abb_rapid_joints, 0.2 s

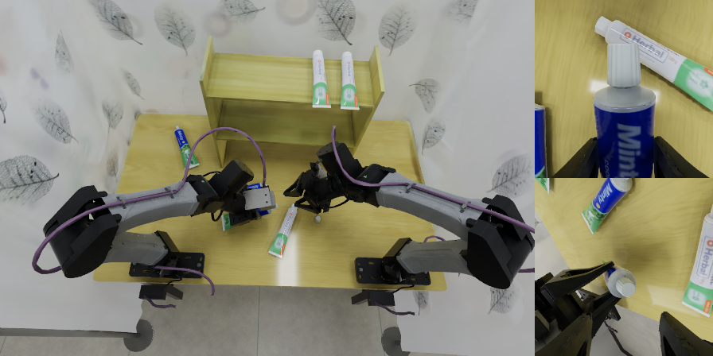R joints 46 73 41 -21 -27 78, 165 -29 151, 5 70 -71, -36 -65 -67, 43. L joints -50 71 32 -21 14 26, 148 71 89, 12 -53 -84, -98 -18 -2, 34. Camera -177 41 924, 46 0 -89, 3 -100 1
T_ROB_R: MoveAbsJ [45.8,72.6,41.0,-21.3,-27.2,77.5], vmax, fine, tool0;
T_ROB_R: g_MoveTo 42.8;
T_ROB_L: MoveAbsJ [-49.7,70.9,31.6,-21.3,14.4,26.4], vmax, fine, tool0;
T_ROB_L: g_MoveTo 33.7;

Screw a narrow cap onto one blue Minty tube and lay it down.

T_ROB_R: MoveAbsJ [41.7,74.7,40.7,-31.7,-14.4,40.8], vmax, fine, tool0;
T_ROB_R: g_MoveTo 43.6;
T_ROB_L: MoveAbsJ [-55.6,82.5,34.4,-27.5,2.1,7.5], vmax, fine, tool0;
T_ROB_L: g_MoveTo 13.3;
